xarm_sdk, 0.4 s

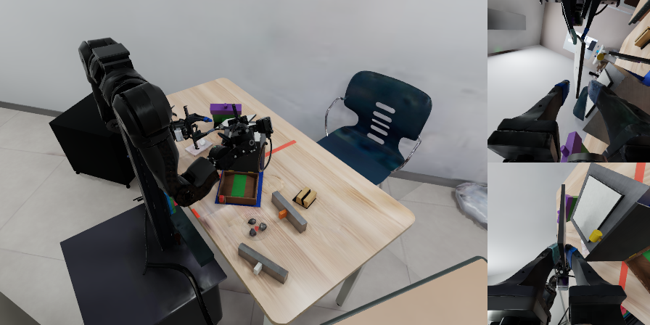R 321 -15 224, 42 82 -39, 1 -43 -90, 6. L 276 91 178, 64 -70 32, -3 -43 -90, 28. Camera -124 -718 825, 41 61 -68, 83 -56 0
right.set_servo_cartesian([321.3, -14.9, 224.0, -113.4, -11.0, -22.6])
right.set_gripper_position(54)
left.set_servo_cartesian([275.8, 90.9, 177.9, -70.7, -17.1, -143.4])
left.set_gripper_position(255)

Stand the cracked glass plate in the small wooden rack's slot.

right.set_servo_cartesian([359.4, -84.9, 257.2, -125.5, -31.6, -20.8])
right.set_gripper_position(0)
left.set_servo_cartesian([266.3, 102.6, 171.6, -71.5, -16.8, -142.4])
